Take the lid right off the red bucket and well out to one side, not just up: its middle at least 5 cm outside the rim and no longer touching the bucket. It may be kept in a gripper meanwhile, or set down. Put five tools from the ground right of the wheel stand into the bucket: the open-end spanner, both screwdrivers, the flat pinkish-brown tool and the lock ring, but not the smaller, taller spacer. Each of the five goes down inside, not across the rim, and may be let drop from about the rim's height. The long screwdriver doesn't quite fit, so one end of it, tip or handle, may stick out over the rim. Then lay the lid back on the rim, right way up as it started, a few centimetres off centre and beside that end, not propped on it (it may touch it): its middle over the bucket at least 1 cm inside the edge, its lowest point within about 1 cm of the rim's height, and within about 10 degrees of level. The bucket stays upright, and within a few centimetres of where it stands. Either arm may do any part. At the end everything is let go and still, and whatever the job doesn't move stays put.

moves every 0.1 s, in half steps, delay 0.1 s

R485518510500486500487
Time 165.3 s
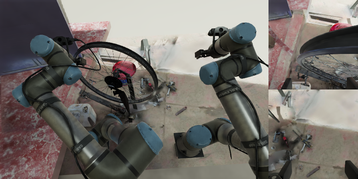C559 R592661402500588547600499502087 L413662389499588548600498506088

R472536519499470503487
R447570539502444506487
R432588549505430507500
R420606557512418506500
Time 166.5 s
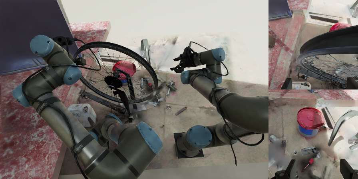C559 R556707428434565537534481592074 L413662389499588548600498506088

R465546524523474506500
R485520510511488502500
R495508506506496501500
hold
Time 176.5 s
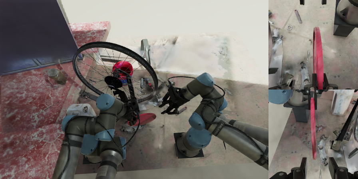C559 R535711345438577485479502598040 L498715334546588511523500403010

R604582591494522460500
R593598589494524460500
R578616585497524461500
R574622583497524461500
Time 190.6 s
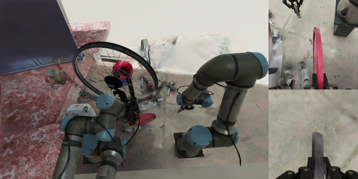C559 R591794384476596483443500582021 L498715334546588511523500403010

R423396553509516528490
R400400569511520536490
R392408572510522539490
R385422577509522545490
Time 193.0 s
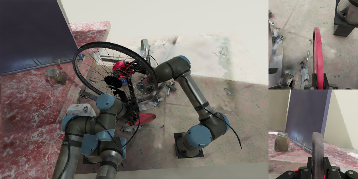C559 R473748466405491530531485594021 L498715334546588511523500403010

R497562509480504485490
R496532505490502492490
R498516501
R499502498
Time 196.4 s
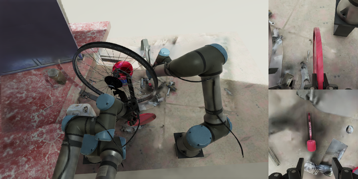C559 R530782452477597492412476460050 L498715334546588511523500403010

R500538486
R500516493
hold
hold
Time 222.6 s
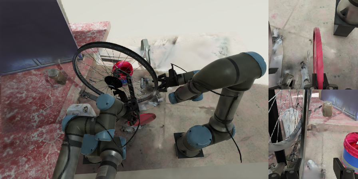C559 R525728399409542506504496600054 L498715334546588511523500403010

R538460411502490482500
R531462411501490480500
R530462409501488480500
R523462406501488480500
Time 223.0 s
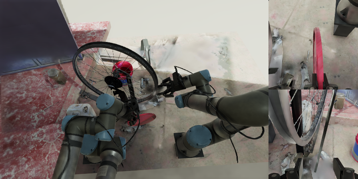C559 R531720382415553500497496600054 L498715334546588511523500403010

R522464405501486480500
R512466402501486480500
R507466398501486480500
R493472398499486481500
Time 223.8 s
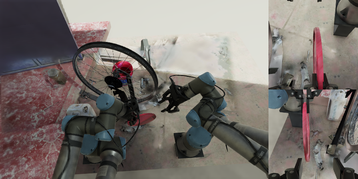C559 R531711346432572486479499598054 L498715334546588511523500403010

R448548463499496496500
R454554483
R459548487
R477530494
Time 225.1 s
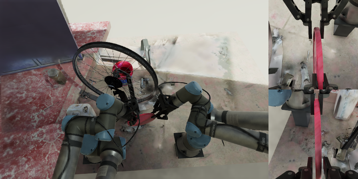C559 R519722339435574484476500597018 L498715334546588511523500403010

R500500500500500500485
R500500500500500500490
R500500500500500500490
R500500500500500500490
hold
L500500500500500500540
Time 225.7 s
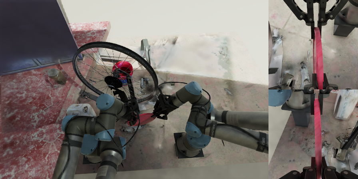C559 R519722339435574484476500597010 L498715334546588511523500403010

L500498500500500500540
R529500507 L500498500500500500540
R559500515 L500500500500500500538
R586498523 L500500500500500500525
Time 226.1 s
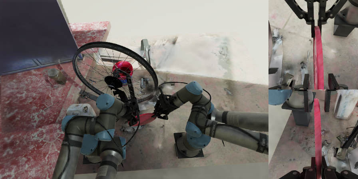C559 R520722339435575484476501597010 L498715334546588511523500403035

R595498525 L500500500500500500513
R594506545513494501490
R589514565523488501490
R573530603540478502490
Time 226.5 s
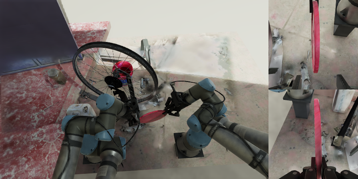C559 R539723346435575486474496597010 L498715334546588511523500403060

R562540625553472502490
R537548642563470503490
R520550644564472502490
R497546636560476502490
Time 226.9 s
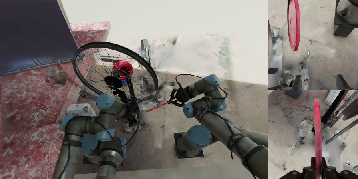C559 R549730369435576500459465584010 L498715334546588511523500403060

R487544626554480504490
R477534611546486507490
R472530604542490508490
R463522598538494510490
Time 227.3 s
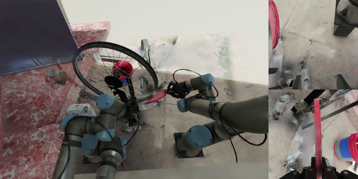C559 R547737389433572516452441565010 L498715334546588511523500403060

R459522596537494511490
R447522602536496514490
R439522608536498517490
R426524619536500524490
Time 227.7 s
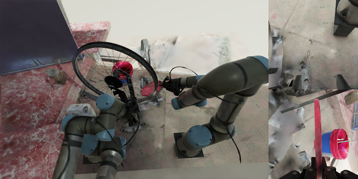C559 R540740407427562530455424547010 L498715334546588511523500403060

R421524625537500525490
R413526628537500528490
R411526627535500529490
R416530621530500530490
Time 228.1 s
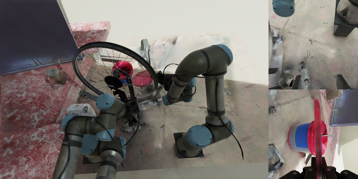C559 R524745433418538543470408524010 L498715334546588511523500403060

R420530613528498527490
R439526588521500520490
R453520566517500515490
R478510532507500507490
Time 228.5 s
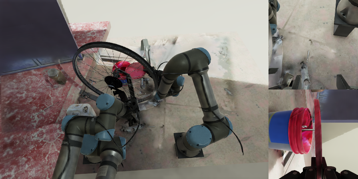C559 R511750451414518547484402509010 L498715334546588511523500403060

R489504512
hold
hold
hold
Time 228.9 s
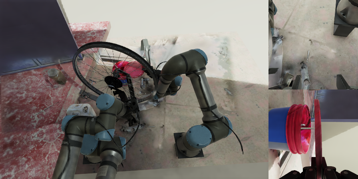C559 R508751455413514548487401506010 L498715334546588511523500403060

hold
R477506513
R457516525498496501490
R429532542498494501490
R421542545497492499490
R431542538
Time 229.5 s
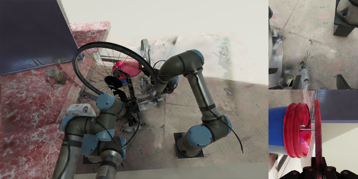C559 R502753459412514546488401506010 L498715334546588511523500403060

R451536527
R470530516
R475526510
R488518504
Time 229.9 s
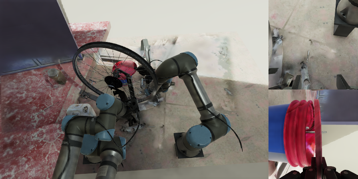C559 R491760465411514544487401506010 L498715334546588511523500403060

R494510502
hold
hold
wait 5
R500500500498500501540
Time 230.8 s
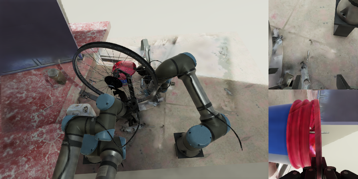C559 R490762465411515544487401506010 L498715334546588511523500403060

R499500498498500501540
R500500500500498500540
R500500500500498500540
R500500500500500500536
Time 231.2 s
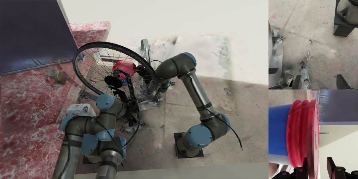C559 R490762465411515544487401507040 L498715334546588511523500403060

R502498499501500502522
R520498491501500502510
R540498480
R559500474492502503500
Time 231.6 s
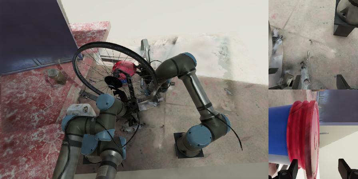C559 R492762464411514543488401507070 L498715334546588511523500403060

R562496470487504506500
R557494473482504510500
R549494476482502510500
R528494488489502505500
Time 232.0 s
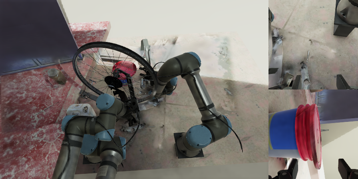C559 R501762460411514544491401514070 L498715334546588511523500403060

R511496495
R500496500
R498496501
R500496500
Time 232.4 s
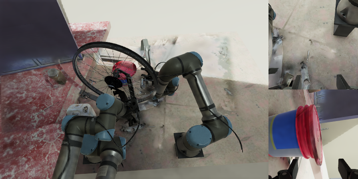C559 R505762458411515544493402519070 L498715334546588511523500403060

R500496500
hold
R500496500
R500496500
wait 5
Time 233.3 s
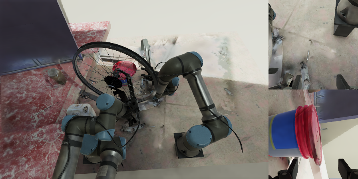C559 R505762458411514544493402519070 L498715334546588511523500403060

hold
hold
hold
hold
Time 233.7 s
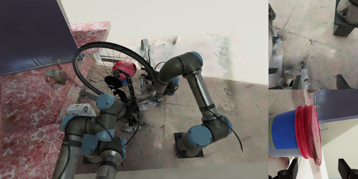C559 R505762458411514544493402519070 L498715334546588511523500403060

hold
hold
hold
hold
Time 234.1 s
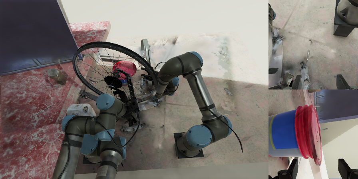C559 R505762458411514544493402519070 L498715334546588511523500403060

done
